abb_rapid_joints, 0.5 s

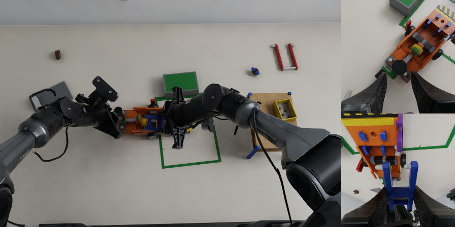R joints 34 108 -68 48 39 90, 300 20 111, 7 60 -80, -100 3 -7, 42. L joints -13 97 -48 -37 28 61, 333 159 99, 35 -35 -87, -71 -70 0, 40. Camera 3 3 850, 41 -1 -91, -2 -100 0
T_ROB_R: MoveAbsJ [33.6,108.5,-67.6,47.6,39.0,89.8], vmax, fine, tool0;
T_ROB_R: g_MoveTo 41.9;
T_ROB_L: MoveAbsJ [-12.9,97.3,-47.9,-37.0,28.1,61.5], vmax, fine, tool0;
T_ROB_L: g_MoveTo 40.5;

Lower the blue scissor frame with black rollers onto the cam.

T_ROB_R: MoveAbsJ [31.4,118.4,-77.5,52.5,43.4,85.2], vmax, fine, tool0;
T_ROB_R: g_MoveTo 0.3;
T_ROB_L: MoveAbsJ [-13.4,98.2,-48.6,-37.5,27.7,62.2], vmax, fine, tool0;
T_ROB_L: g_MoveTo 39.5;
